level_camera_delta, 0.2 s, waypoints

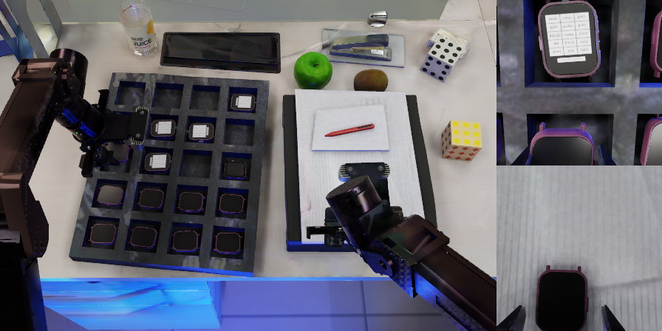R 172 804 298, 3 85 52, 100 -3 0, 49. L -253 864 459, 29 96 0, -9 3 -100, 38. Camera 914, 0 90 45, 100 1 0

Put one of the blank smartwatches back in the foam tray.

R501511507497502498499 L499516498496500500490
